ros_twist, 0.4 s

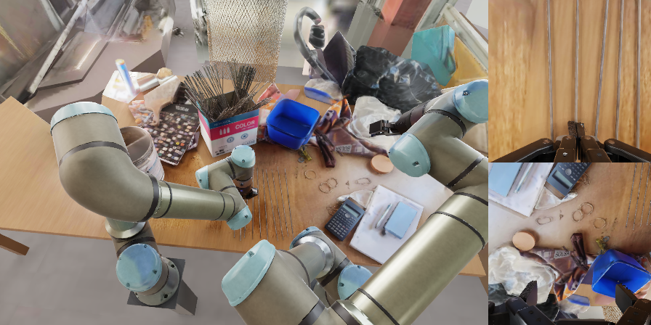R 380 -369 422, 50 0 -87, 0 100 0, 88. L 332 44 14, 0 -1 -100, 7 -100 1, 3. Camera -156 16 997, 57 3 -82, 9 -100 3

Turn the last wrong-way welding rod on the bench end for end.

right_twist: {linear: {x: 0.000, y: 0.000, z: 0.000}, angular: {x: 0.00, y: 0.00, z: 0.00}}
right_gripper: {position: 0.088}
left_twist: {linear: {x: -0.031, y: -0.002, z: 0.067}, angular: {x: 0.01, y: -0.01, z: 0.33}}
left_gripper: {position: 0.000}
